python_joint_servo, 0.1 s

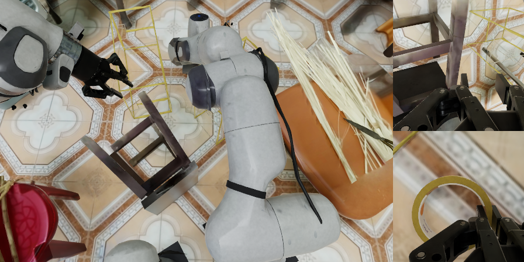R joints -20 74 1 -66 2 131 13, 637 -369 24, -15 9 -98, 58 82 -1, 11. L joints 68 52 -90 -118 24 112 142, 499 -35 436, -24 -44 -87, 12 -90 42, 39. Camera 66 -17 1058, 32 -19 -93, -52 -86 0
right.servo_j([-0.351, 1.288, 0.011, -1.159, 0.031, 2.282, 0.224])
right.gripper.move(0.011)
left.servo_j([1.195, 0.916, -1.563, -2.056, 0.421, 1.962, 2.479])
left.gripper.move(0.039)

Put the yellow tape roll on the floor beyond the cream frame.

right.servo_j([-0.364, 1.300, 0.017, -1.148, 0.041, 2.316, 0.220])
right.gripper.move(0.000)
